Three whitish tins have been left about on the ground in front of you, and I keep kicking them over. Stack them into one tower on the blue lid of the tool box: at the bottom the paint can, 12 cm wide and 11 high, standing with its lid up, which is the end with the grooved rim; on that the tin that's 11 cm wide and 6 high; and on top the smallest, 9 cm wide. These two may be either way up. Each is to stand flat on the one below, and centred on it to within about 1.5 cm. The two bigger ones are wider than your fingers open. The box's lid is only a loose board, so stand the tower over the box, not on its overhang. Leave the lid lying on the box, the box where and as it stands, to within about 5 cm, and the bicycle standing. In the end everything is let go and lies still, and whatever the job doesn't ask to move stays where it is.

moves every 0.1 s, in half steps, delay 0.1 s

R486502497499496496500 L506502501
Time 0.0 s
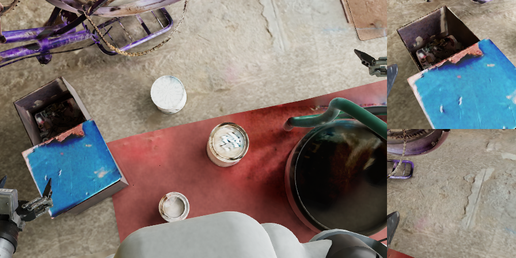C577 R594734350456558568584500555101e638693210 L406772283506561579600498493102e439724140

R473504494497492493500 L512504503500504500500
R459506489497482485500 L525508506500510500500e464478494
R458510487495474478500e515450534 L536514506498514502500e454472494
R454514486495470478500e515444542 L550522505496514499500
R456520484493468476500 L557522510498514500500
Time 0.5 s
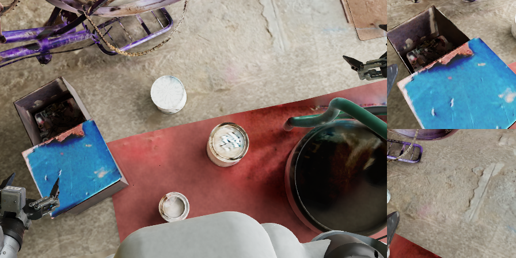C577 R585736348454567558572490568101e640688216 L413775284512562578599499485102e433721139

R453524481493468478500 L568522515500514500500
R451522483494468480500 L576522517500514500500e468498507
R449530481494468482500 L586526517498516498500e465500511
R447532482496466483500 L593530516498516498500
R445538480495464485494 L596532519500514498494
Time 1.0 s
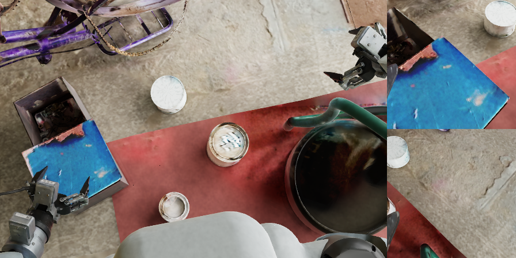C577 R575743344453577542550484585101e642683228 L429781287520563575597499474102e428722141

R445540478493466484494 L602534520500516498494
R447546478493466484493 L606536521500516498493
R445548478495464487500 L606538521500514498500
R448554476492464488500 L610540520500514498500e485544540
R450558477492464490500 L610542522500516498500e488550544
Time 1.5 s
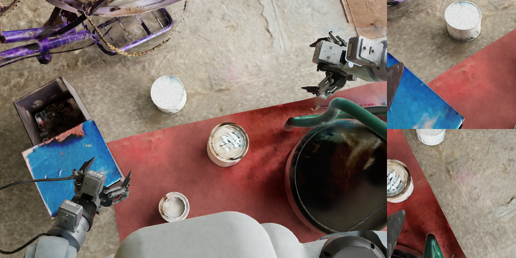C577 R561753339454585523518483597094e642681244 L454791293529562572593500463094e425730148

R452562477492464490500 L610544520498516498500
R454566476492464490500 L608544522498514498500
R454570478492464492494 L606542521500514498494
R458576478491464494494 L602544520500514498494
R462580479491464496495 L597546517500516498495
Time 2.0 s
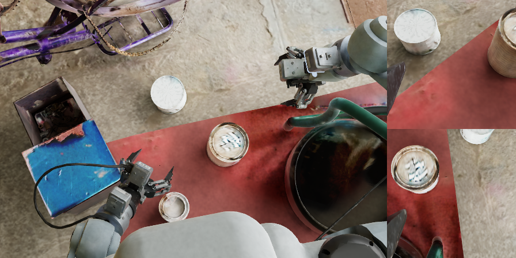C577 R548769333456590503483488598090e637682264 L480801298539562568587499451090e426743159

R464584480491464496500 L593546516502516498500
R469590481491464496500e454496588 L584544517502514498500
R471592481491464496500e445494590 L581544516500514498500
R482596490493464496500 L571544514500514500500
R481598494492464500500 L563542512502514500500
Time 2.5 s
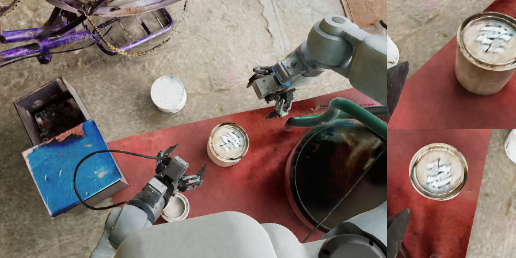C577 R537793328461590480447496585087e624684287 L504813302549561563579499439087e431754171

R486608491490466500500 L553540510502514498500
R490612492490466500500e414526582 L543540507500514498500
R495608495494478501500e419520568 L527536506500510500500
R508600502496486499500 L518530504502506500500
R510572500497494497500 L510520502e488504518
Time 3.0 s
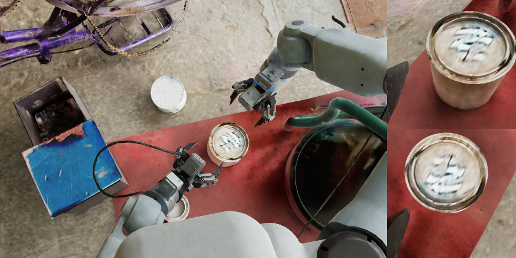C577 R533816326466587466428499570087e608690303 L513821304555559559573499432087e432758179

R506548499 L504514499e484502515
R502522500e476490517 L502506500
R500508498e482484515
R505500503
R502500502
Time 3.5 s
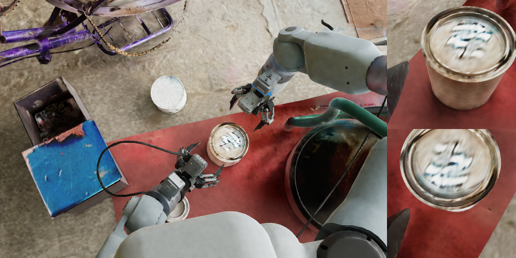C577 R534825326467587464427501569087e602693308 L514824304555559558573500431087e431759181

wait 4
R502514498 L502512502
R503528495 L503524503
R505556485 L510552500
R506574481e456522521 L516572500
R501578476e445522525 L516582501e511516533
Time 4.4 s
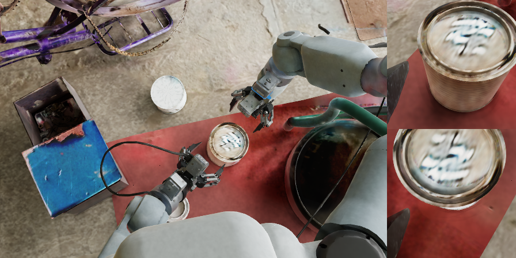C577 R533832325467587465427500569087e599696309 L515830305556558559573500431087e432760183

R503574478 L517580508e507516543
R496546481 L516550512
R492522480e471500512 L514524509
R490508488e470486516 L510506510
R496502489 L508502508
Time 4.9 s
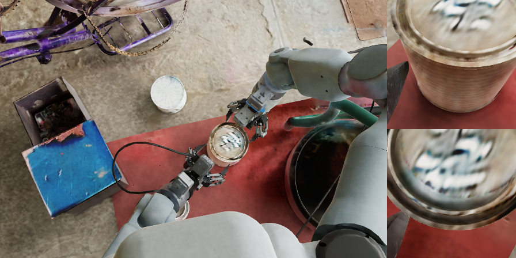C577 R532844321467588465428501569087e589700313 L519843307556559558573499431087e435763190

R496500491 L507500506e486502519
R494500490 L507500508e481502522
R490498488e475486513 L506498510
R489498485e470482516 L508498510
R489498485 L507496508
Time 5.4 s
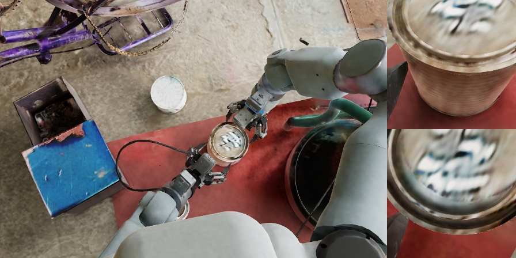C577 R532845321468588466428501569088e586698315 L520844308555560558573500431089e433763193

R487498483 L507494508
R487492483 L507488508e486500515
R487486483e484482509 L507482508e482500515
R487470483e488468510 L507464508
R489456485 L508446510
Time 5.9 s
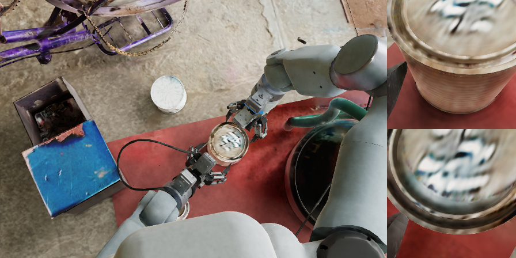C577 R532843321468588466428501569088e583695316 L520843308555561557573499431090e431763195

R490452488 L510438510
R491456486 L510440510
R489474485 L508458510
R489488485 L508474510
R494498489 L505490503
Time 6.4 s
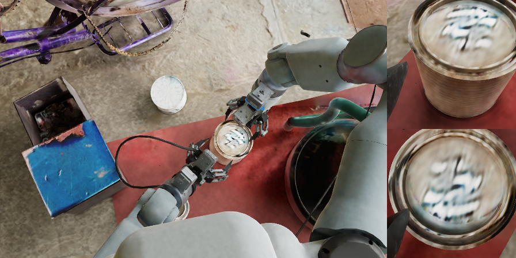C577 R531834320468588465427501569088e585687317 L521834309555560558573500431088e429762193

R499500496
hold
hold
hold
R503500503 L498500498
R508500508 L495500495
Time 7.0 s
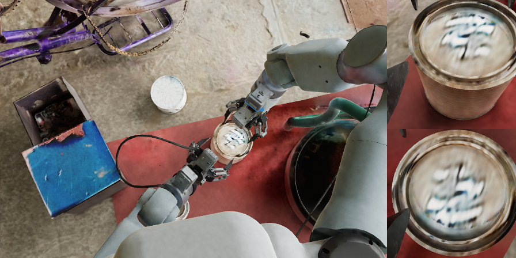C577 R530834319468587464427501568087e585687317 L521833309556559558573500431087e429762193

R520502521 L490502490
R530506529 L485506484
R537520535 L486520481
R539532535 L488532481
R523544515 L497546493
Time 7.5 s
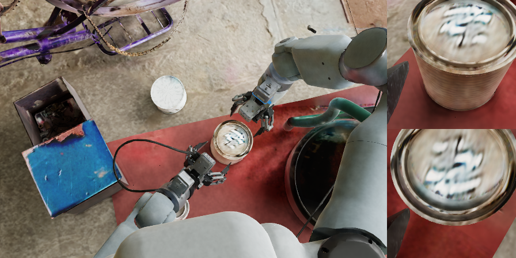C577 R536836324467587464427501568087e585690316 L519835306556559559573500431087e428762192

R502548498 L509552506
R487534483 L519534516e513512534
R482518480 L518520518e507510534
R485506486 L513508515
R488502489e484496507 L508504508
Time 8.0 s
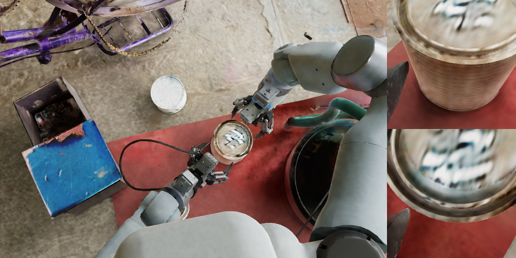C577 R536844323468588464427501569087e582696316 L522843309556559558573499431087e430763196

R495502495e484494507 L505502505
R497500495 L505500505
R493500492 L505500507
R492500490 L507500508e492502519
R490498488 L508498510e491502521
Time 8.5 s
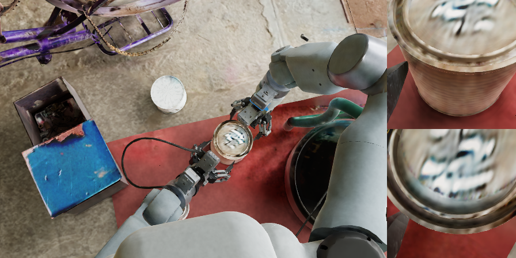C577 R535844322468588465428501569088e581695317 L523843310555560558573499431088e431764198

R487498485 L508496510
R485498484 L508496510
R485498482 L510496510
R485498482e485496505 L508494510
R483498482e485498505 L508492508500500498506
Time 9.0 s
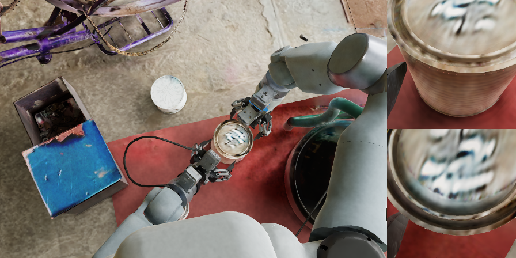C577 R535845323469589466428501569088e580695317 L523844310555560558573499431091e430764200

R485498482 L507492508
R483498482497498505500 L507492508
R483498482497498505500 L507492508
R485498482 L507492508
R485498482 L507492508
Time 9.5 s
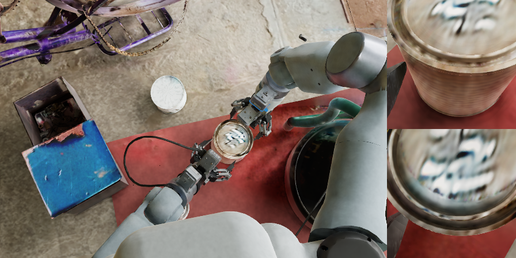C577 R535845323469589466427501569088e579694318 L523844310555560558573499431091e430764200

R485498482 L507492508
R485498482 L507492508
R485498482 L507492508
R485498482 L507492508
R483498482 L507492508
R483498482 L507492508
R484498480 L508492508
R482498480 L508492508
R482498480 L508492508
R482498478 L508492510
R482494478 L508488510e491500514
R482492478 L508484510e488500516
R482486478e491488504 L508474508
R482482480495498503500e491484504 L508466510
R483470482 L510450512
R483458484 L512438513505500497500
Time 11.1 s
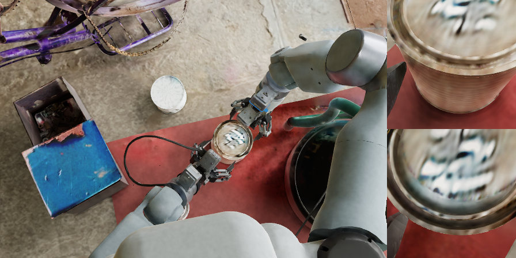C577 R535842322469589466428501569089e579692318 L523843310555562557573499431091e428763201

R485456484 L513434515507500497500
R485458484 L513438515507502495500
R485474484 L513454513505502495500
R485488484 L513468515505500495500
R485496482 L513474513505500495500
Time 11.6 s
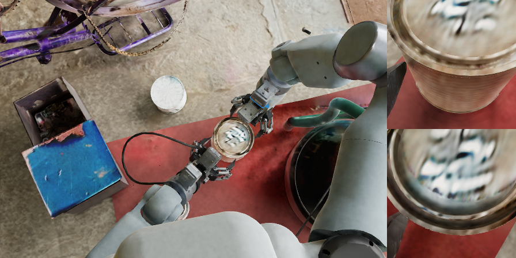C577 R534835322469589466427501569089e581685318 L523835310554562557572499431091e426763200

R485496482 L513476513505500495500
R485496482 L513476513505500497500
R485496482 L513476513505500497500
R485496484 L513474513505500495500
R485496484 L513474515505500495500
R485496484 L513476513505500495500
R485496484 L513476515505500495500
R485496484 L513476515505500495500
R485496484 L513476515505500495500
R485496484 L513476515505500495500
R481480484 L509460514505500495500
R477466483497500505500 L503446513505502497500
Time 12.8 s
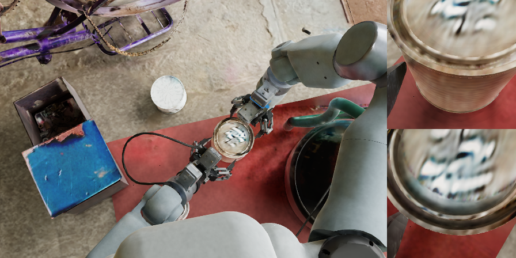C577 R534834322469589466427501569089e581684318 L523835310554562557572499431091e424762200

R454436478494506509500 L479416510503506497500
R436416474492510510500 L458396505502512498500
R411410474492514510500 L431392507504516499500
R400416472492518510500 L419396505504520499500
R388424469493518513500e514472493 L410408501504518501500
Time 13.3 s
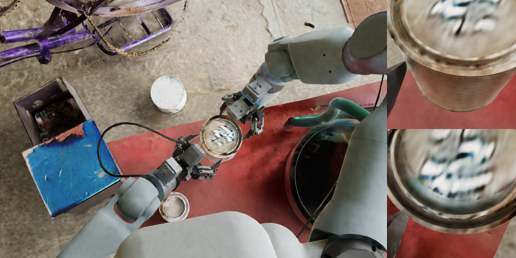C577 R523819319462586465435502576089e584674317 L510819308559564549565498424090e410755199

R386430469494516511500e510482494 L406418500504518501500
R380436468494514511500 L403428495502518500500
R375440471495512513500 L398434496502516502500
R372448470495512511500 L397444496503516503500
R372450468495514511500 L395450493504516501500
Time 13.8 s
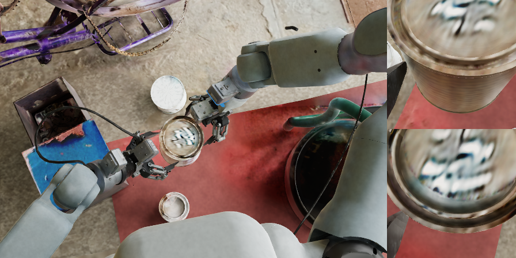C577 R497805313452582469448502585089e583670317 L483804304564567538553498415090e387736199

R370454467497514512500e473514510 L393458491502516500500
R368458465497512512500e469524512 L392464489500516502500e459428489
R364464466495512513500 L390472488500516502500e469436491
R364466466495514513500 L390476488500516502500
R364470466497516514500 L388484488500518502500
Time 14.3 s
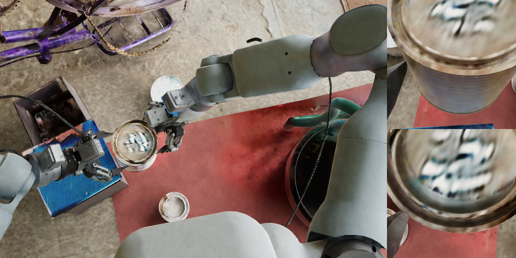C577 R465798306443578475462502592089e572675320 L450796300567569527538499408090e374716198

R362472468497516516500 L388488490500518502500
R364480468497516516500 L390498490500518502500
R365486470499518516500 L391502492500518502500
R379494473499516516500e449568499 L407512496499516504500
R393502476497514516500e452568496 L421522497501514504500e508530520
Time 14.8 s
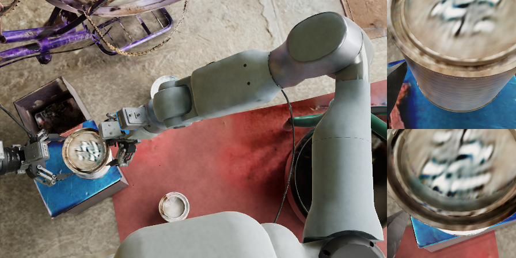C577 R439798301434573483476501597089e559685322 L423796297567572515523499403090e370709200

R426516482497508512500 L455532500502508500500e511534517
R447522488498502508500 L477538503
R469518493 L499530504
R479512491 L509522504
R483504494 L513514507
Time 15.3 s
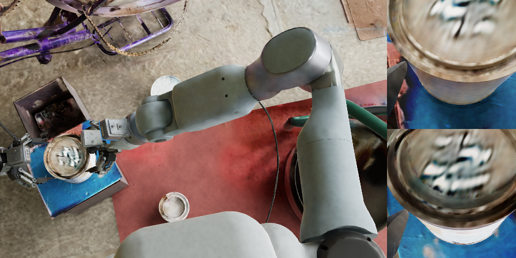C577 R428806298430570486481501598089e551696321 L412805295566574512519499402090e372715203

R483502494 L513510505
R483498494 L513506505e497496512
R487500493e484496500 L517504506e495494513
R495502497e487494501 L514504503
R500504498502500502506 L508504502
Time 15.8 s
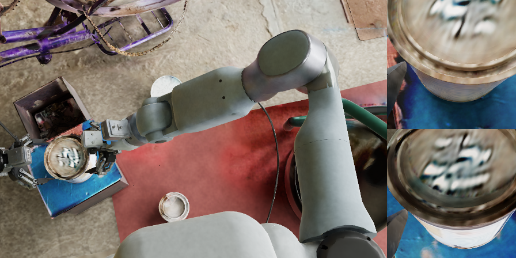C577 R427807298429569485481501598090e550697320 L411807295566574512519499402090e372715204

R512504501 L496504499
R524504503 L484504497
R532506505 L477504495
R529502506 L472502496
R517500506500500500514 L482500498e494488509
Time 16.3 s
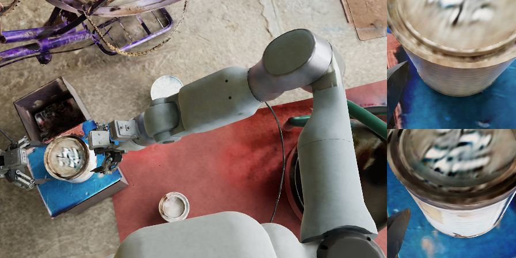C577 R431808299428568486481501598087e552697321 L409808294568573512518499402087e372715204

R505500503 L489500502500500500514e494488509
R502500502500500500496e494492501 L496500499
R502500502500500500488 L498500500500500500496
R502502502502498498490 L498500500500500500488
L498500500500500500490
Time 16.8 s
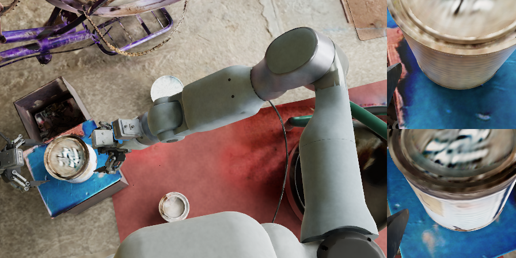C577 R433808299428568485481501598088e553695321 L407808295568572512518499402093e371713205

hold
hold
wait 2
R512498503 L493484505
R525496506 L486468509
R564490516 L483438533
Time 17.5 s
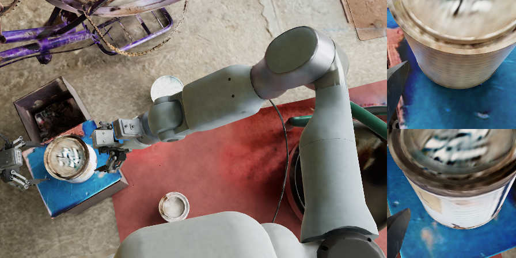C577 R435808300428568485480500598086e557693321 L406805295568572512518499402087e371713207

R595484525 L488416553
R615480534 L517426580502496502500
R617476534 L543448591501490504500
R619474536 L566476582499480506500e500506527
R617472538 L565492569496470507500e499498512
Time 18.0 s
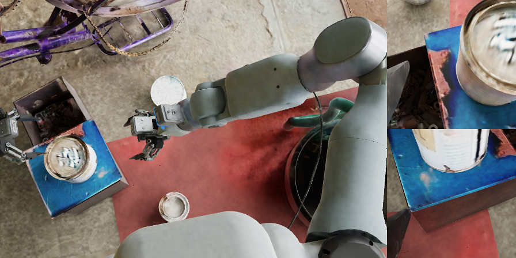C577 R459803307428568485480500598086e575685319 L409792311565574516526498403087e371714211

R616472542 L574508555492468508506
R615470544 L583514559494466507506
R615470546 L594524557497468505508
R615470546 L597532554497466505505
R614470548 L600540549497466503506
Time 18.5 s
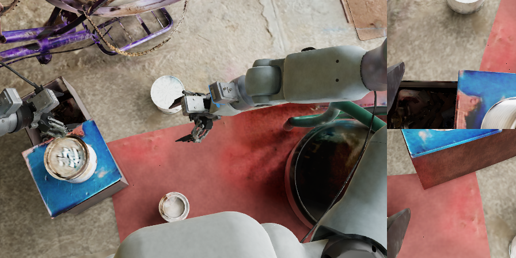C577 R489795317429568484480501598086e597674311 L427796329551580532557497418094e374720216

R616470552 L601542545500468502500
R608470550 L600548540500468500505
R600472549e563492448 L598550538500466500500
R570480536e545500461 L594562527499468504500e509498570
R543486528 L594568521501470504500
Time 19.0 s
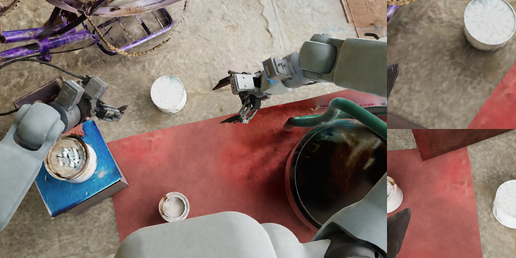C577 R515788327429569484480501598086e613668299 L449808342536581547581498442101e383733225

R518492512 L598574509502470500500
R507498506 L594578502500466498500e582580516
L581576493500472498500e573562514
L572572489502480498500
L546558486500488498500
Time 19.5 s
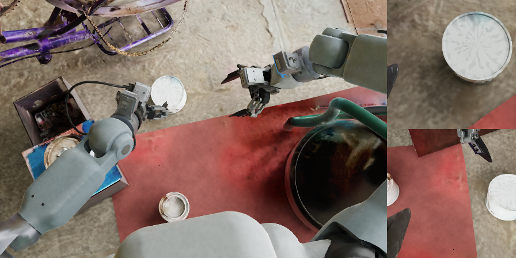C577 R519787330429568485480500598086e616668297 L473826345520579558595500468101e399748232

L530540484
L507516497e500496516
L504506499e494492517
hold
hold
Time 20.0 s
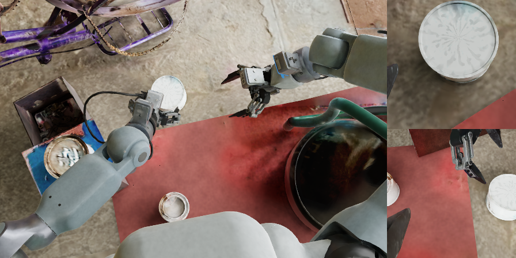C577 R519787330429568485480500598086e616668297 L477831343520579558595499469101e403751233

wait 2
L500512500
L500524500
L504550501
L505572503e520506523
L502582502e525508526
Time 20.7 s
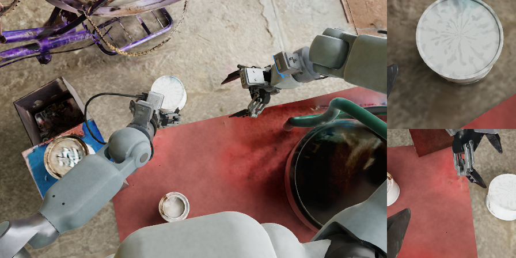C577 R519787330429568485480501598086e616668297 L478840344520578559595498470101e406752235

L498580508
L500570510
L500564510
L499550514
L501540515
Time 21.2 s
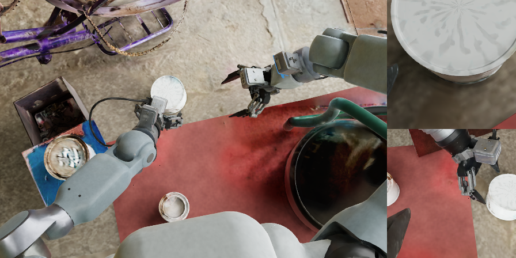C577 R519787330429568485480500598086e616668297 L478855346520579558595499469101e412754239

L501524515
L502514511
L501506506
hold
hold
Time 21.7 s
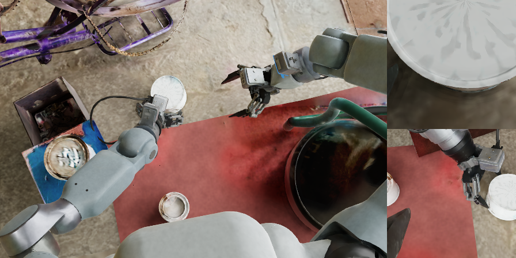C577 R519787330429568485480500598086e616668297 L478860349519579558595499470101e416755242

L504498501
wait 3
L505500507
L507500514
L504500517
L500502516
L500502518
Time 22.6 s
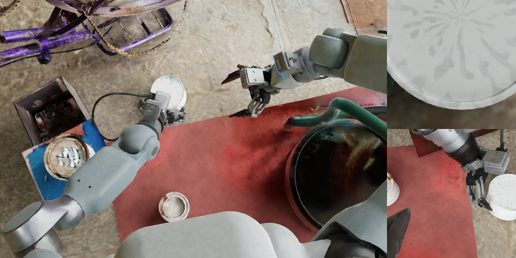C577 R519787330429568485480500598086e616668297 L480860352520579558595499469101e418755244

L502502519
L502500511
hold
L498502500498498502482
L498502500498498502482
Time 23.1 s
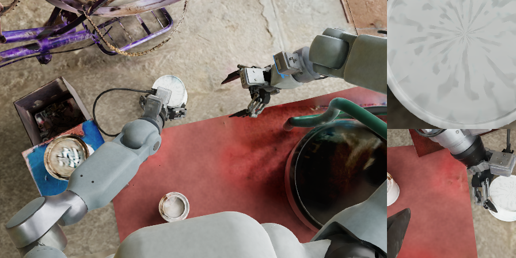C577 R519787330429568485480500598086e616668297 L481860354519579558595499469101e420755246

L498502500500498500483
L496502499500500500483
L496502499500500500483
L496494499
L498488500
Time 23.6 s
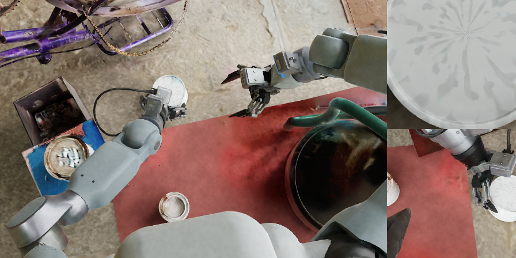C577 R519787330429568485480500598086e616668297 L480860354519579558595499470101e419755246

L502468500
L506450501
L507450506
L507458506
L507474504
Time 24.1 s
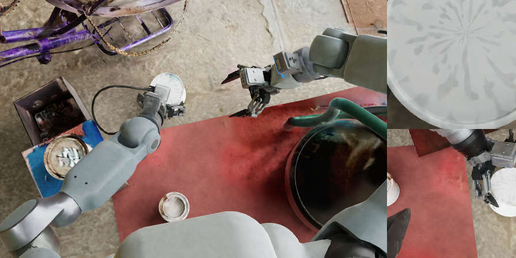C577 R519787330429568485480500598086e616668297 L480852354519580557595500470101e416754245

L503486505
L503494503
L502496502
L502496502
L502496502
L502498502
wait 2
L500482502
L498466500
L493430494
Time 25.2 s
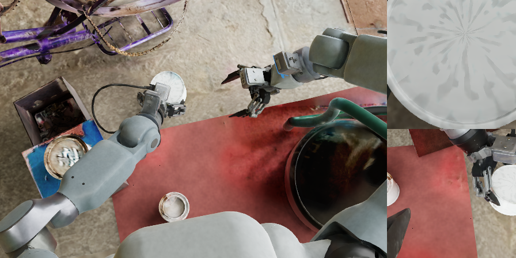C577 R519787330429568485480500598086e616668297 L480847354519579558595499470101e412752243

L490404488500504500490
L483386482502510498490
L479382475502514498490
L465384466502514498490e407432484
L462384459502516498490e403418483
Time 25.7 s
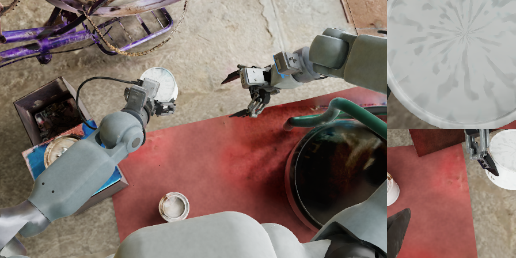C577 R519787330429568485480500598086e616668297 L474825348522580556593499464101e399745238

L449394452502518500490
L449402444502518498490
L438412437502516500490
L435418434502516500490e424386444
L432428430500516500490e432378436
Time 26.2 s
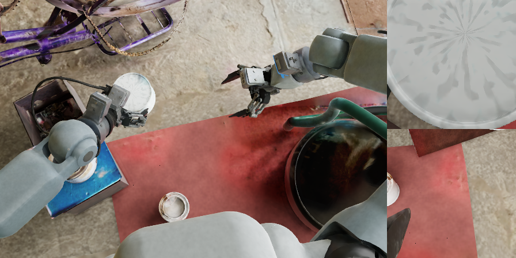C577 R519787330429568485480500598086e616668297 L457798333531579552587499450101e376719225

L424438426500516502490
L421448421502516500490
L417456420502516500490
L412474415498518502490
L410484415498520502490
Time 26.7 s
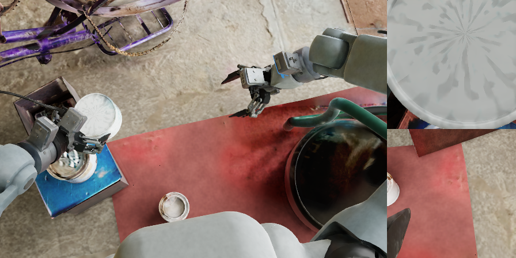C577 R519787330429568485480500598086e616668297 L438786315539579548579499438101e366692207

L409502419498520502490
L411516421498518502490
L431536440498512502490
L448550458497506503490
L477546476
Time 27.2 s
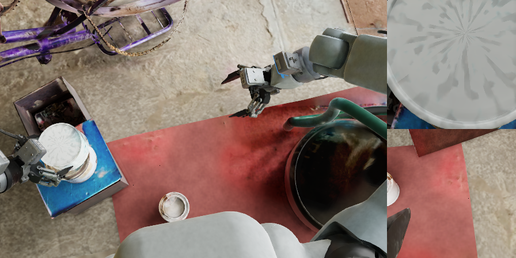C577 R519787330429568485480500598086e616668297 L420787298545579542568500426100e367675195

L490540490
L501528496
L499524494
L497518495
L498514498
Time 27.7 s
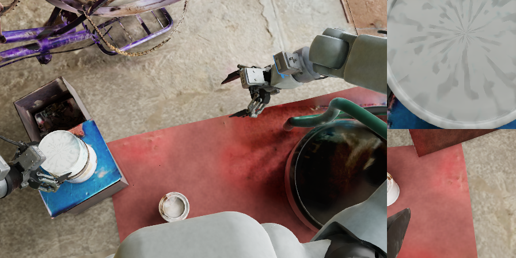C577 R519787330429568485480500598086e616668297 L418795296545579541567499426100e366677197

L498508498500500500514
L499506496
L497506495
L497506495
L497506495
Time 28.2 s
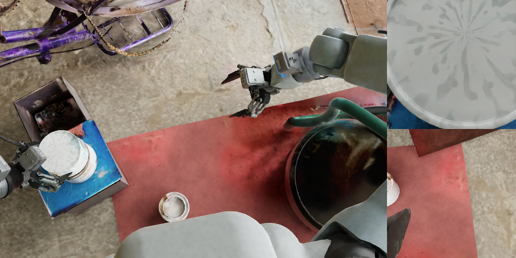C577 R519787330429568485480500598086e616668297 L418795296546579541567500426101e366677197

L499504496
hold
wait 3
L497496497
L493490492
L481474484
